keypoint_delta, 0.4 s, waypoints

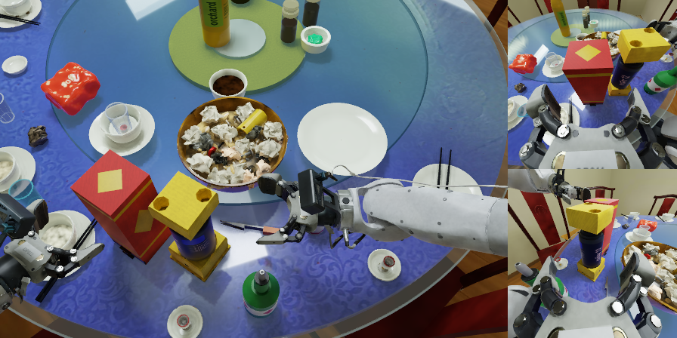R 2 675 321, -100 0 0, 0 0 100, 115. L -303 640 283, 54 27 80, 83 1 -56, 125. Camera 900, 0 85 52, 100 0 0

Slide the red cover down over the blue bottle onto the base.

R500500500500501495499501504 L488516498507487498500490504
